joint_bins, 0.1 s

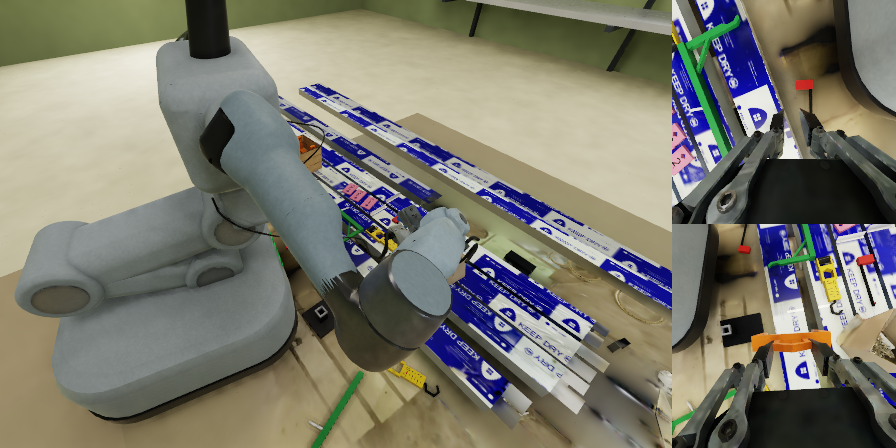R joints -18 18 -44 104 15 -12 -55, 334 -231 245, -4 43 -90, 99 11 1, 50. L joints 89 -10 2 -119 4 12 30, 163 239 163, 5 -38 -92, -99 11 -10, 21. Camera -43 -671 973, 29 64 -71, 91 -41 0

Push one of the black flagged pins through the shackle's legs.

130 133 122 132 104 119 128 81 130 120 133 139 138 125 124 51
